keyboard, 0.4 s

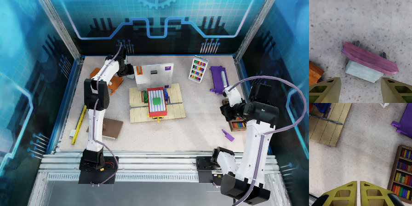R 300 689 349, -23 82 53, 91 -1 41, 0. L -195 888 716, 12 91 39, 97 -18 14, 43. Camera 942, -2 88 48, 100 2 0

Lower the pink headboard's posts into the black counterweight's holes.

L> a13 f10 w2 q26 l16 x23
